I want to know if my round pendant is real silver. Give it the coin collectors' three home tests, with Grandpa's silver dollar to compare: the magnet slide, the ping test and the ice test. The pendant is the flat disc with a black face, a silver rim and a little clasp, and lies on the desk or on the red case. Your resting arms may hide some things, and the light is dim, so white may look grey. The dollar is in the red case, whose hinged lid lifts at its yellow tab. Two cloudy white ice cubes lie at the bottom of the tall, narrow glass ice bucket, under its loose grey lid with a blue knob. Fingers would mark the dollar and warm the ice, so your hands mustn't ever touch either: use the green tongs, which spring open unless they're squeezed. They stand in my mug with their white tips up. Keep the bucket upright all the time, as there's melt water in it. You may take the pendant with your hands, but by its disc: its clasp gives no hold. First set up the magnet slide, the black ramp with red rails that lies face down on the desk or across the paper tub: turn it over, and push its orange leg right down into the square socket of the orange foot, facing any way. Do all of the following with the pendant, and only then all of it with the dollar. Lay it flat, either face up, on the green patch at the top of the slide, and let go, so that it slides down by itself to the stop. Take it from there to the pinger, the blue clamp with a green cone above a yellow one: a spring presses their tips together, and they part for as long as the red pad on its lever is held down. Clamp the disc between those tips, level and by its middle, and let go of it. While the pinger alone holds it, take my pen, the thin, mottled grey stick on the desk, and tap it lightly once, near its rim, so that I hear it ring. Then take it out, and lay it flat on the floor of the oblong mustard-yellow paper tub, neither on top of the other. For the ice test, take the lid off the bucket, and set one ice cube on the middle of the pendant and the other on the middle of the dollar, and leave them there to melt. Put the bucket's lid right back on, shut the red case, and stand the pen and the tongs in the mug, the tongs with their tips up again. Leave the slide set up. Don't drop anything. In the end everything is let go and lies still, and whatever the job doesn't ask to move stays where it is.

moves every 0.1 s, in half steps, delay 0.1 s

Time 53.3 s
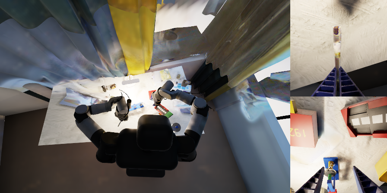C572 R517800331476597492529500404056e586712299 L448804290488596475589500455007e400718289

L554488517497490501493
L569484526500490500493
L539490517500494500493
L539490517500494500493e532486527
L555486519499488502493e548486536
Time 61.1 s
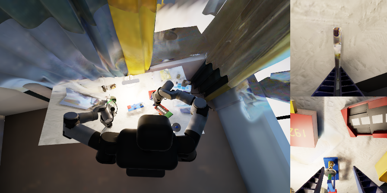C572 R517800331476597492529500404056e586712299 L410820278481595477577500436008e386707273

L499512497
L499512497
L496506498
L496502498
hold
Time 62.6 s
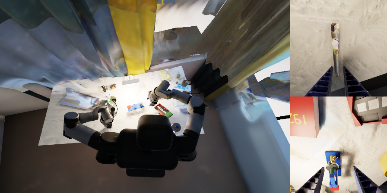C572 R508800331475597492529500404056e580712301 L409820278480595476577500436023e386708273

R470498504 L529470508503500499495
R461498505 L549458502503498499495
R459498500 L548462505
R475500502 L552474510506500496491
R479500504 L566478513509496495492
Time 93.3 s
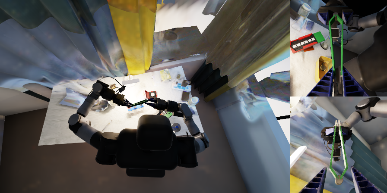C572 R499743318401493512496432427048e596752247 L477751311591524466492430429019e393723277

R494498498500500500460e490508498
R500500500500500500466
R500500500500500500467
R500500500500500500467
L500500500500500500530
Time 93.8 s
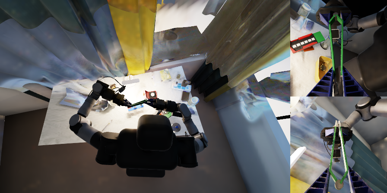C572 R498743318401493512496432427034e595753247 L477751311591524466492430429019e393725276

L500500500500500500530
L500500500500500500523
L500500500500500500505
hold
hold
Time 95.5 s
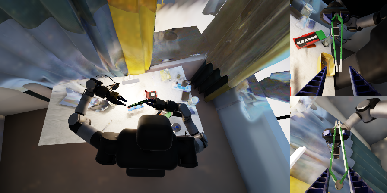C572 R498743318401493512496432427034e595753247 L466748315591524466492430429047e393722278

L491496505
L491496505
L494496504
L497496503
Re493506497
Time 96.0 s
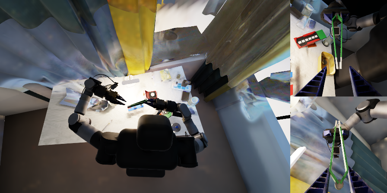C572 R498743318401493512496432427034e595753247 L464748316591524466492430429047e393721279

Re493506497
hold
hold
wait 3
R504500506497504492490
R507502514496508485490
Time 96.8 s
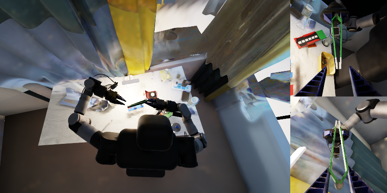C572 R498743319401494513495431427034e595753247 L464747316591524466492430429047e393721279

R511502520497512477490
R514500523497516472490
R514498523498516471490
R514498523496516468490
R513498525496516470490
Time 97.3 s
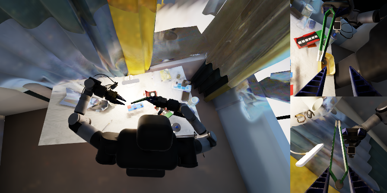C572 R502744326405518527468432434034e607742250 L464747316591524466492430429047e393721279

R510496522498512475490
R508498517500508480490
R507498514500506485490
R506500511498506488490
R507500509498504488490
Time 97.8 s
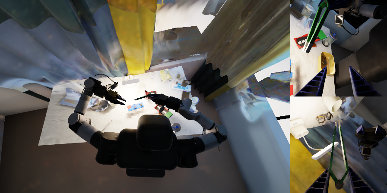C572 R505744331414536536449438441034e616726258 L464747316591524466492430429047e393721279

R507502509498504488490
R506500511500506491490
R506498511500504491490
R503498508499502493490e502486512
R502498505
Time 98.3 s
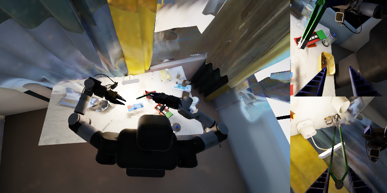C572 R506744334419544539441441444034e616723262 L464747316591524466492430429047e393721279

hold
hold
hold
R512500518499508487509
R521500537497516472500
R523496543496518468500
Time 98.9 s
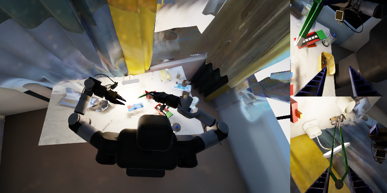C572 R509745337425551541434445449036e615721265 L464747316591524466492430429047e393721279

R521498542496516470509
R520510539496516470500
R521520542495518467500
R519536537495518467509
R519548537494518469500
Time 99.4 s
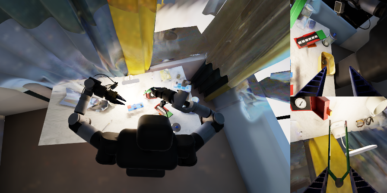C572 R515748347451572549413466464040e608716280 L464747316591524466492430429047e393721279

R516562529493516471500
R515562526494516473500
R510550517495512481500e471482531
R509542515496510485500e480472526
R513538516498508484500
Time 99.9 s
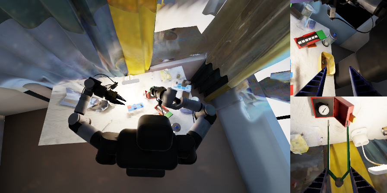C572 R519762354475583550404485477041e597716291 L464747316591524466492430429047e393721279

R510536513497508486500
R507528509498506490500
R506520507497504492509e488472517
R506516507499504493500e490462518
R509512510501504494500
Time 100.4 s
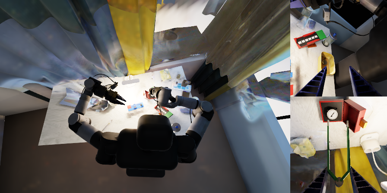C572 R520769356486586549402494483041e593713295 L464747316591524466492430429047e393721279

R506514507499504493500
R504514506498504495500
R504512506500504496500e491474511
R506512507500504496500e491468511
R505506504
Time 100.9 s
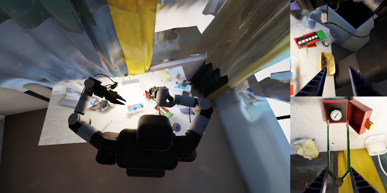C572 R521773357492587549401499486041e590709297 L464747316591524466492430429047e393721279

R504504502
hold
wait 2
R498516504500494500500
R498530506503490499500
R503534503501492498500
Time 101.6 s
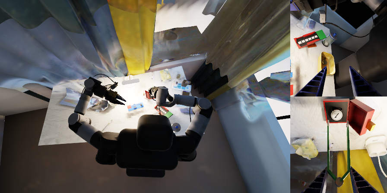C572 R521775358491586550401500483041e590707298 L464747316591524466492430429047e393721279

R504528502501494498500
R503514503e501492503
R502514501e498488504
R503512503
R502514501500498500500
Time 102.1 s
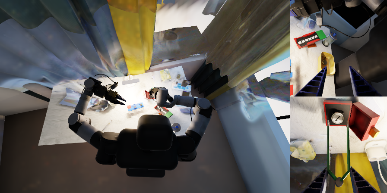C572 R521780359490586550402500479041e590708298 L464747316591524466492430429047e393721279

R500514500
R502516501
R501514503501498498500
R500510500
R502504501
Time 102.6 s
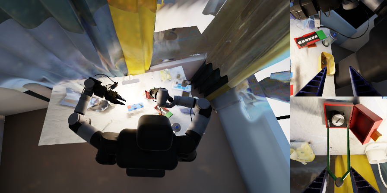C572 R521783359489586550402501478041e590710297 L464747316591524466492430429047e393721279

hold
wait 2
R500500500500500500490
hold
R500500500500500500460
R500500500500500500462
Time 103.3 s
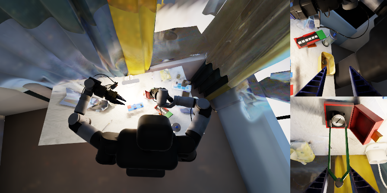C572 R521784359489586550403501478039e590710297 L464747316591524466492430429047e393721279

R500500500500500500462
R500500500500500500462
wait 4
R500476500
R501452498
R508444482493492497490
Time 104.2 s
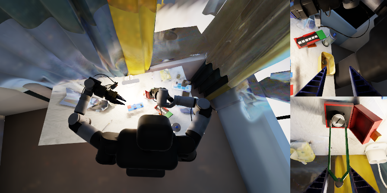C572 R521781359489586550402501478039e591708297 L464747316591524466492430429047e393721279

R515452461483484493490
R521462452480480491490
R521470446478478490490
R526476446476480490490
R524476445478480490490
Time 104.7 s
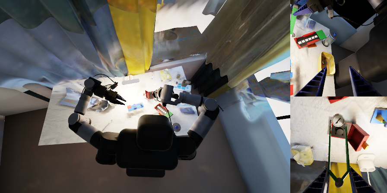C572 R526772346490595531408503462039e595697295 L464747316591524466492430429047e393721279

R525476448478480490490e508452491
R526476446476478490490e505450493
R528478451479480489490
R524482456481484489490
R515486470487490494490
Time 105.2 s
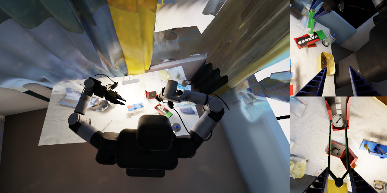C572 R533767331495600508417501444039e597688294 L464747316591524466492430429047e393721279

R512486477491492496490e498466495
R513488475489490495490e495460496
R512490481492492494490
R511494485493496497490
R507496488494496498490
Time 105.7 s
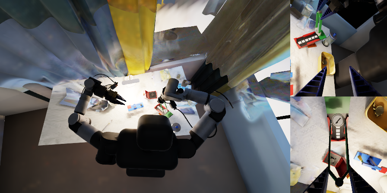C572 R535764324499600498422498437039e596682293 L464747316591524466492430429047e393721279

R508496491496496498490e494472498
R507494490494496498490e493466497
R510494491495496496490
R507496490495496496490
R504496491
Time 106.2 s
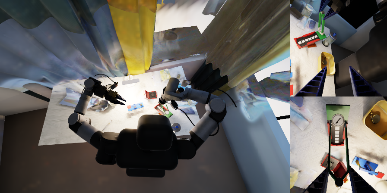C572 R537763322501600493425496434039e596678293 L464747316591524466492430429047e393721279

R502498496e494482498
Re497484497
hold
hold
hold
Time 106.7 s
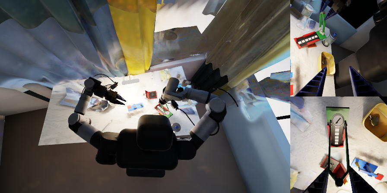C572 R538763321502600492425496434039e595676293 L464747316591524466492430429047e393721279

R502510494
R506520492498498499490
R506524492
R505520493
R502512494499498502490e496488498
R502510494e496484498
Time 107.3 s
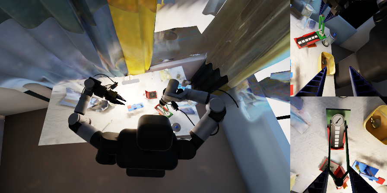C572 R538767319502600491426496433039e595678293 L464747316591524466492430429047e393721279

R506510496
R505512493
R504512495
R504510495
R502504496
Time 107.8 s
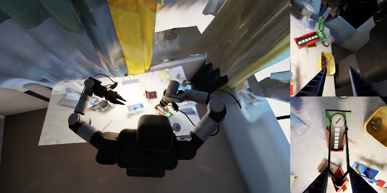C572 R539770318502600491426495432039e596676292 L464747316591524466492430429047e393721279

hold
hold
hold
R500500500498500499509
hold
hold
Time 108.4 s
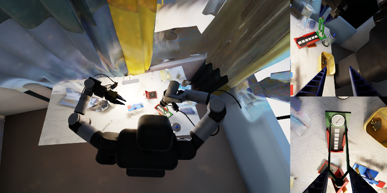C572 R540770318502600491426495433039e596676292 L464747316591524466492430429047e393721279

R499500502500500500509
hold
hold
hold
hold
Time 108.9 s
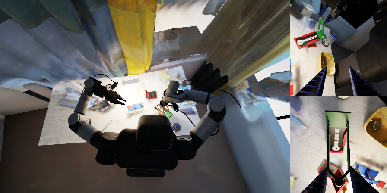C572 R540770318502600491426495433041e595676292 L464747316591524466492430429047e393721279

R491482511
R481464524
R468486543
R462518551
R469526541e453506528
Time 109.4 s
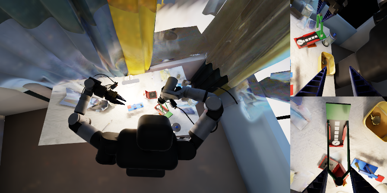C572 R535767324502600490427495432041e590676295 L464747316591524466492430429047e393721279

R471530542e452508525
R469534547
R464540548
R481526529
R484522526
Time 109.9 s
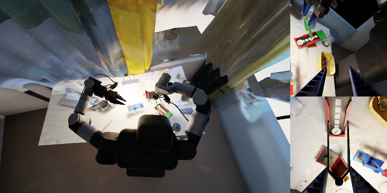C572 R526776334502600490427495432041e578681302 L464747316591524466492430429047e393721279

R480524531
R479526528
R486520522
R491516516
R492512514
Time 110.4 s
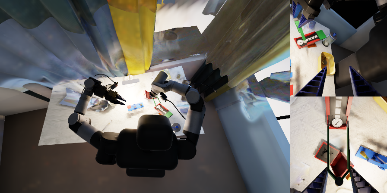C572 R521781341502600491427495432041e571686305 L464747316591524466492430429047e393721279

R493512512
R493510510
R494508508
R494508508
R494508508
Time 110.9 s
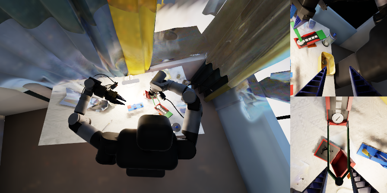C572 R519784344502600491426495432041e567689306 L464747316591524466492430429047e393721279

R495508507
R497504503
hold
hold
hold
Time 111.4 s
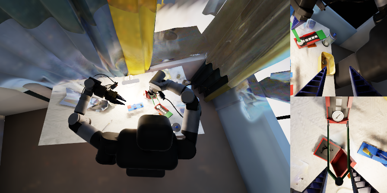C572 R519785345502600491426495433041e566690306 L464747316591524466492430429047e393721279

R507508490503500499506
R512514483504502500500
R514516482
R513512486
R508508491
R507508494502500501500
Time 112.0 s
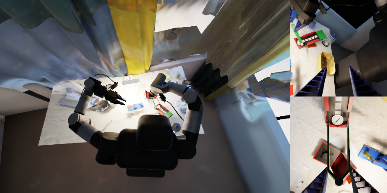C572 R521787342502600492426496433041e569690306 L464747316591524466492430429047e393721279

R505510493
R508512491
R508510492
R509510493
R506506496
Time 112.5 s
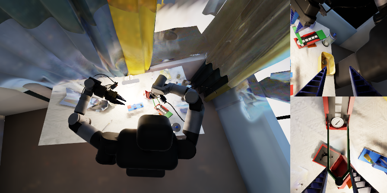C572 R522789340502600493426497433041e571690306 L464747316591524466492430429047e393721279

R503504497
hold
hold
R502502501503502499490
hold
R500498500500500500461
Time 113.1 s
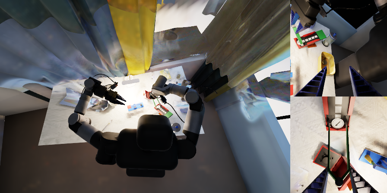C572 R522790340502600494425497434039e572690305 L464747316591524466492430429047e393721279

R502498501500500500462
R502498501500500500463
R501498503500500500463
hold
hold
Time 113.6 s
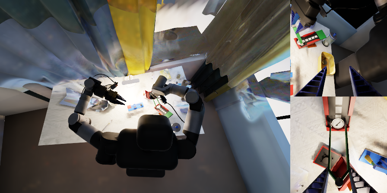C572 R523790340502600494425497434038e572690305 L464747316591524466492430429047e393721279

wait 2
R497476503
R493452506
R483448508506490507490
R478458501507480514490
R476478494508474517490 L502518501507496505500
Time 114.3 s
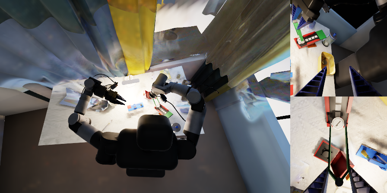C572 R520782341499600495429496430038e573686305 L464747316591524466492430429047e393721278

R475490491510474517490 L501536503512492512500
R477498488509472519490 L499552502519490517490
R476498490509472519490 L500560504524488519490
R476498490510474517490 L501566503524486519487
R474496489509472519490 L504568502524486521492e485518450
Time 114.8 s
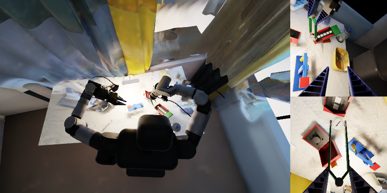C572 R514780339483598502450493414038e582687302 L464759319589540480508442419036e388720271

R477496488509472519490 L502570501525488522489e487526449
R477498488507474518490 L505562504527486518492
R474498489507474518490 L503566503526486520489
R476496490509474519490 L503568499525486522492
R478496490510474517490 L504564500524488521489e495514456
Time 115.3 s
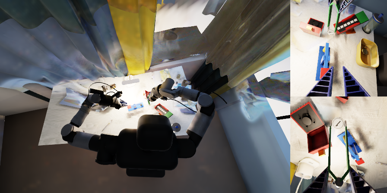C572 R507779337465594503475494403038e588691300 L464778321580560505530468410019e385722260

R480498491506478516490 L504558495521490518492e501520463
R485498494503486512490 L507536499516492509500
R490498498505490509490 L506530496511494509500
R490496498505490509490 L503532499509494508500
R491498496503490508490 L503528497508496506500
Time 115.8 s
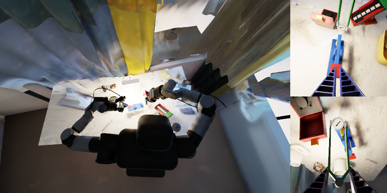C572 R503778335454589502493498400038e591695298 L464790323569568523541488410009e384724252

R494498499502492505490 L503524497508496506500
R496498500502496505490 L504516495505496504500
R494500498502496505490 L504514495503498503491
R496500498 L503512497503498503491
R496498498501496503490 L503512497504498502500
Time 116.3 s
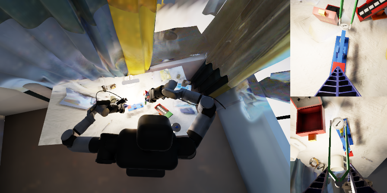C572 R502778334450587501499500400038e592698298 L464795323565570529545496411000e384725250

R496498500 L503512497504498502500
R496500498501496503490 L502512496503498503500
R494500498 L503510497503498503500
L504506495
L504502495
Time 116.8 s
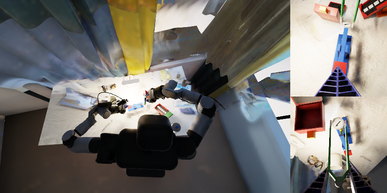C572 R501778334449586500502501400038e592699298 L464797323562571533547500412000e385727249

hold
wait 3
L499518497
L497536497
L495542496
L496538498
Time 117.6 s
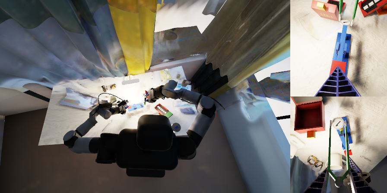C572 R501778334449586500502501400038e592699298 L464802322563571533546500411000e386729248

R486498496 L498534499
R475498491 L497528501
R478496490 L496522498
R483498493 L496514498
R483498493 L494508498
